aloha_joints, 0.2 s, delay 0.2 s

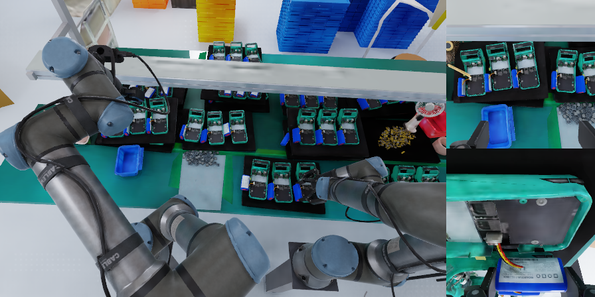R joints -95 -90 -150 -37 134 79, 275 -276 52, -5 68 -73, -100 -7 0, 69. L joints -46 -53 -109 -85 71 40, 375 364 441, 51 2 -86, 2 -100 -1, 88. Camera -159 47 1005, 55 1 -83, 5 -100 3
[-0.796, -0.924, -1.899, -1.487, 1.243, 0.691, 1.00, -1.657, -1.577, -2.613, -0.651, 2.341, 1.376, 0.78]

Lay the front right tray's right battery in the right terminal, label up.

[-0.796, -0.924, -1.899, -1.487, 1.243, 0.691, 1.00, -1.262, -1.222, -2.614, -0.807, 1.793, 1.834, 0.40]
